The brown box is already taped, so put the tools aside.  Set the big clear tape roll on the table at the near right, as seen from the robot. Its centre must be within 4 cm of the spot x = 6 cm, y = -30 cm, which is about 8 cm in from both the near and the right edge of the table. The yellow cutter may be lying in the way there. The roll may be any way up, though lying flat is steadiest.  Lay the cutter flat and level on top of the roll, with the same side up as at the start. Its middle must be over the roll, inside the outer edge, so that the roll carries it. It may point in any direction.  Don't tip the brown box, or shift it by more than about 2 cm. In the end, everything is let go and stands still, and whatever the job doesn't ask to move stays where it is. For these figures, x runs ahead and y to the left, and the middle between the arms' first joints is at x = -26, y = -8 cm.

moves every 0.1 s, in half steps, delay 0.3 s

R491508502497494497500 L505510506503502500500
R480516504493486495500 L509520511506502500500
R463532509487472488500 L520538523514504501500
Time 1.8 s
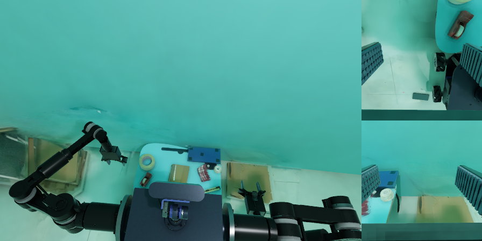C556 R610828356508535593600502491086 L403822381500600498600500490085

R451546511481462482500 L530554535521506500500
R445548510481458482500 L536560538523508499500
R442548513482456479500 L537564539523510499500
R442550513482456479500 L537566539521510497500
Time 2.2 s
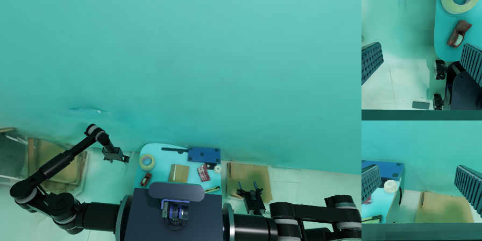C556 R604835358495543590599493509085 L408829387500600509599501488085

R443548510480456480500 L537564539523510496500
R443548507480454477500 L537564542526510496500
R444548506482456479500 L535564541526512496500
R446544508482456479500 L538564538524512495500
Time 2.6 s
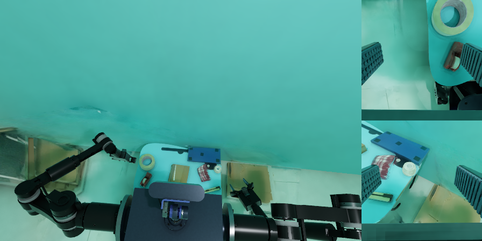C556 R591845360474558577588483543085 L416843396504596526598501481085

R444544506482454479500 L538566538523512493500
R444540506483454478500 L538564538523514493500
R446538505483454478500 L537562537522514492500
R446536502482456479500 L533554532519514491500
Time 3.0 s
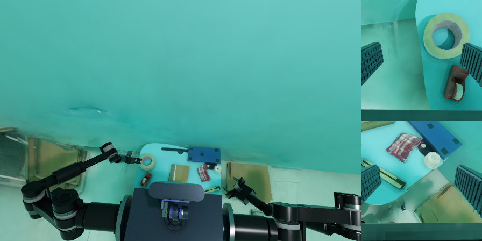C556 R580855361462573556565478573085 L423856406511589544596501473085

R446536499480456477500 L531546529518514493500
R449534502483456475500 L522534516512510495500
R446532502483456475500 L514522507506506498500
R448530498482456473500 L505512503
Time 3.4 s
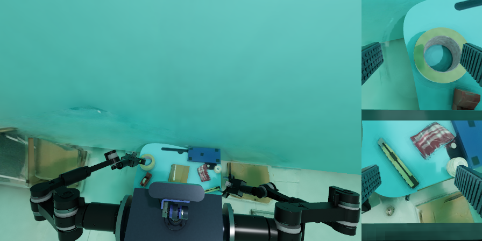C556 R570864361461586532533481592085 L430867414522580556593500464085

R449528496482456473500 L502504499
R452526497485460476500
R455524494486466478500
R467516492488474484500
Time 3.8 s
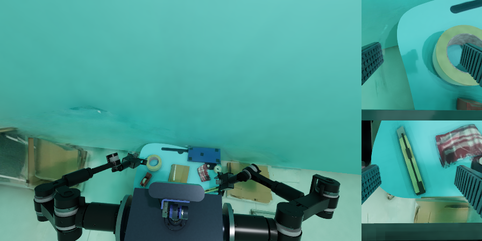C556 R561871361474596509498490600085 L432870415524578557592500461085

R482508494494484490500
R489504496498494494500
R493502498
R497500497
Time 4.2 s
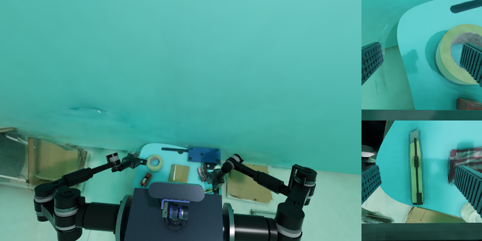C556 R555875360486599497479499598085 L432870415524578557592500461085

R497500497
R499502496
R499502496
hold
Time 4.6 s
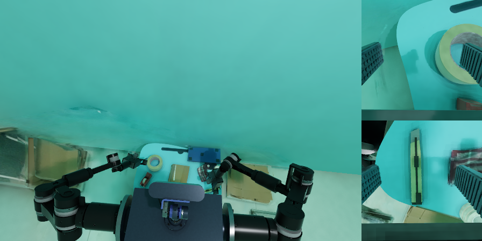C556 R554875361487599497478500598085 L432870415524578557592500461085

hold
R502518499500498500462 L524514500500506500477
R506536498500498500462 L547530502500510500477
R509550495500498500471 L559540501500512500484
R507554496498496501491 L562546502500514500500
R506548495498498501507 L544544504500510500505
R505540496 L521538509
R503532495 L509534511
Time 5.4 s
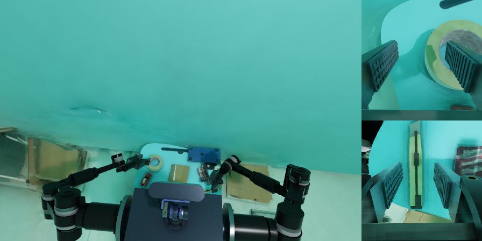C556 R556884361487599497475500597043 L442878416528578555588501453060

R502524496 L507528508
R502518499 L504522507
R502514499 L505518506
R502508499500500500460 L503510503500500500460
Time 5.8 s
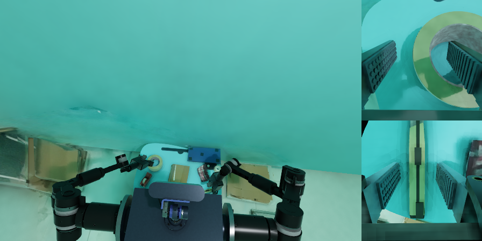C556 R557891360486599497476500597046 L445885418529579555588501452061

R500502500500500500460 L502502499500500500460
R500500500500500500465 L500500500500500500460
R500500500500500500479 L500500500500500500471
R500500500500500500479 L500500500500500500473
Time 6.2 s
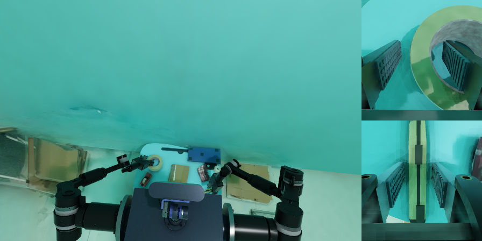C556 R558893360487599497476500597021 L446887419529578555588501452030

R500500500500500500479 L500500500500500500473
L500500500500500500473
hold
hold
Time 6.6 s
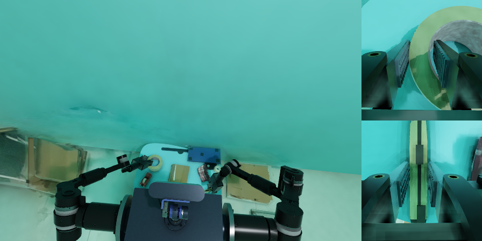C556 R557893360487599497476500597021 L446887419529578555588500452028

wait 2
R500484500 L500486500
R500468500 L500472500
R501442502 L507438496500502500490
R504422505 L518408493
R516426528 L554424474500508497490
R526436549 L587446456500514497490
R533454569 L610472444500516497490
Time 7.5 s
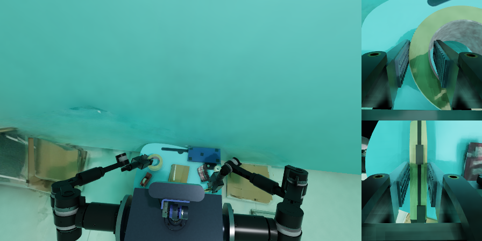C556 R557882359486599497476500597021 L448875417530579554587501451028

R536472575 L613494444503516497490
R538486578 L616500444503516497490
R536492578 L616502442500516497490
R532494570 L616500442500516497490
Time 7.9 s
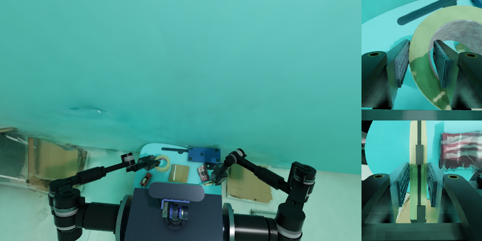C556 R564872372486599497476500597021 L469869407537578551581500442028

R527496564 L619500442500518497490
R518498542 L620502440502518496490
R508498525 L619502439502516496490
R504500510 L616502442500516497490
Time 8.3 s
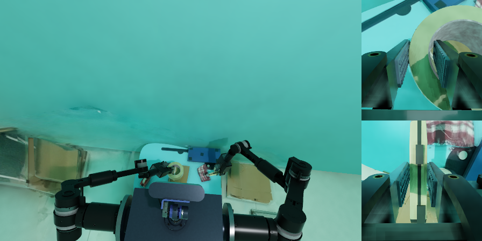C556 R572871387487599497476500597021 L494869395544577546573500431028

L618500440500516497490
L620500440502516496490
L619502439502518496490
L613510441500516497490
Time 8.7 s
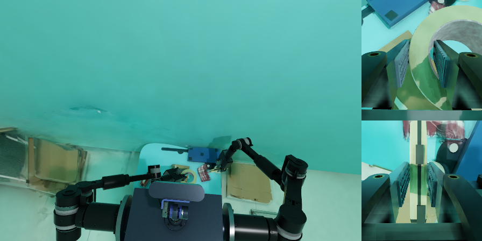C556 R572870391486599497476500597021 L518870383551576541564499423028

L609518445500514497490
L578540462502510499490
L553554473499506498490
L530552482
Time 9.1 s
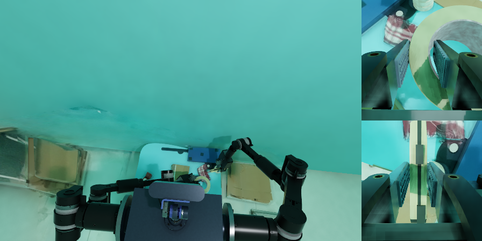C556 R572870391486599497476500597021 L542873371557574536553500415028

L515546493
L505534496
L506518495
L502510499
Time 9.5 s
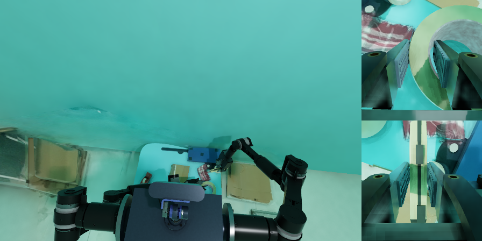C556 R572870391486599497476500597021 L548884368558574534551499414028

hold
hold
hold
hold
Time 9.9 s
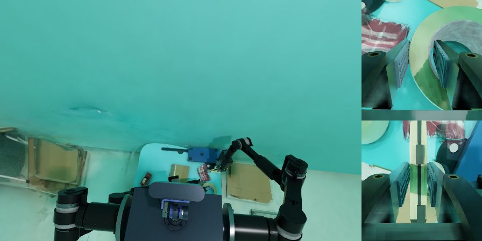C556 R572870391486599497476500597021 L550886367559573534551498414028

L497500500500502500529
L497500500500502500529
L498502501500500500527
L500500500500500500510
hold
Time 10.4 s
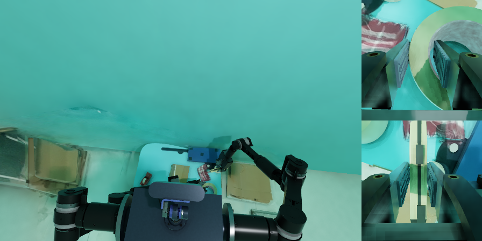C556 R572870391486599497476500597021 L550886367559573533550498414046

hold
hold
L493478495
L484458490
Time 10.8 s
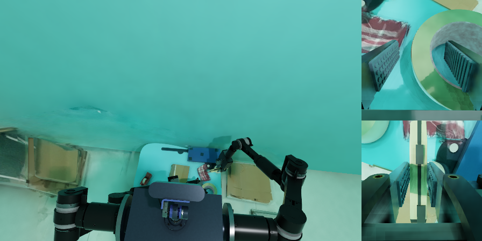C556 R572870391486599497476500597021 L550886367559573533551498414055

R494500487 L451432498
R488500474 L426410503
R474502446 L402416519501500502514
R460502421 L395426528501500502514
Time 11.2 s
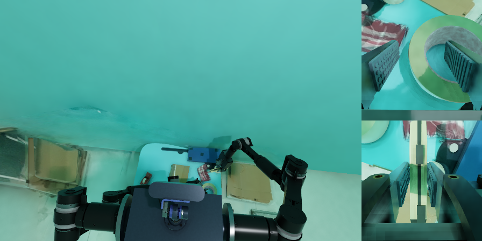C556 R572870390487599497476500597021 L546877364560573532550497414055

R455502409 L391436533501498502522
R456502406 L397438531500498500515
R457504410 L425458523500500500514
R457502410 L452472518500500500508
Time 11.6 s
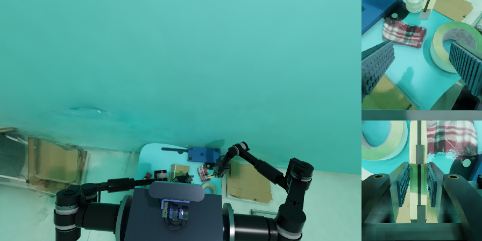C556 R564870375486599497477500597021 L526860368560573533550498414070

R468502435 L477488510500498500505
R483502462 L494496502
R491500481
R498500494
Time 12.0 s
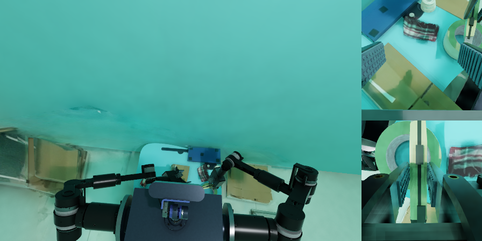C556 R554870357486599496476500597021 L514853372559573533551498414082

hold
hold
R500518500
R499536498
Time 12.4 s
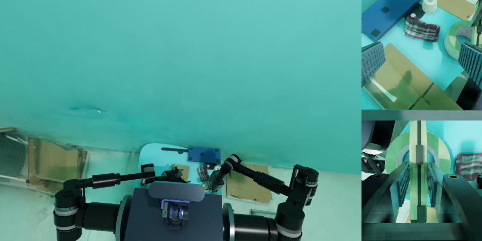C556 R554871356487599497476500597021 L515853372559573533551498414082

R499540496
R499538496
R499528498
R499518498
R499508498
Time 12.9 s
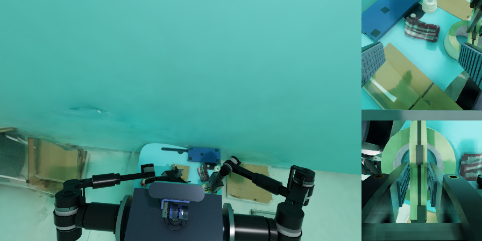C556 R554878355486599497476500597021 L515853372559573533551498414082

hold
hold
hold
hold
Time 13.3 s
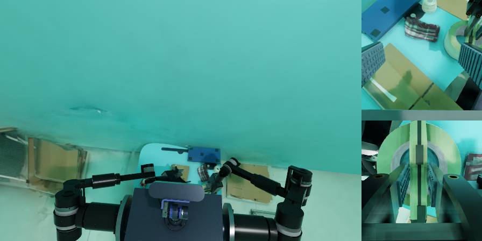C556 R554880355486599497476500597021 L515853372559573533551498414082

R500500500500500500529
R500500500500500500529
R500500500500500500527
R500500500500500500509
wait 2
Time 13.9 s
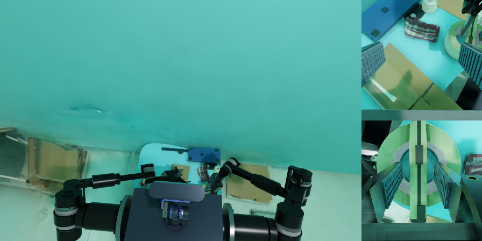C556 R554880355486599497476500597048 L515853372559573533551498414082

hold
R497488500500500500505
R497476500500500500505
R493450498500500500517
R487426498500500500515
R487418498500498500524
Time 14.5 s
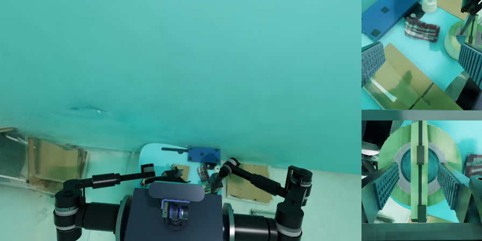C556 R554879355486599497476500597051 L515853372559573533551498414082

R489420499502500499516
R493442501502500499515
R496462501501500502508
R497482500500500500505
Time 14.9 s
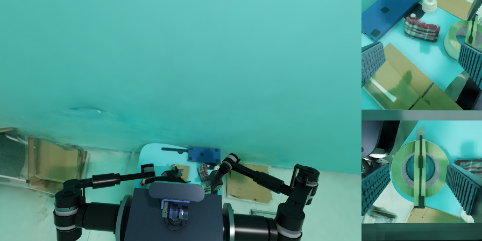C556 R551862354487599497476500597076 L515853372559573533551498414082

hold
hold
hold
hold
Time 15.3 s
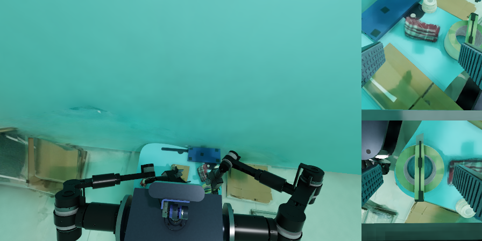C556 R550857354487599497475500597082 L515853372559573533551498414082

hold
hold
hold
hold
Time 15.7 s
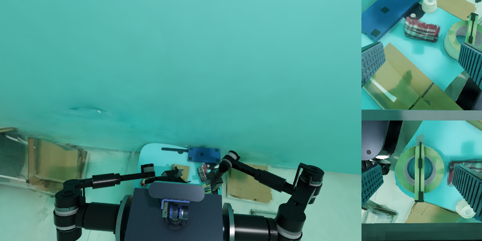C556 R550857354487599497475500597082 L515853372559573533551498414082

hold
hold
hold
hold
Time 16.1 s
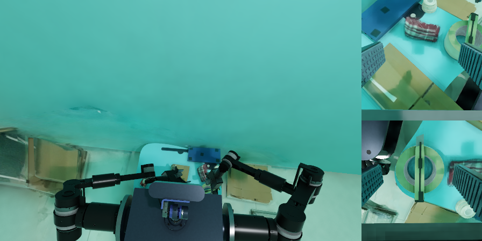C556 R550857354487599497475500597082 L515853372559573533551498414082

hold
hold
hold
hold
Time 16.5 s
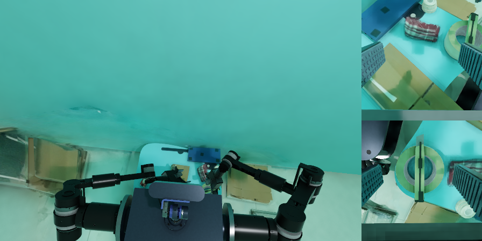C556 R550857354487599497475500597082 L515853372559573533551498414082

done
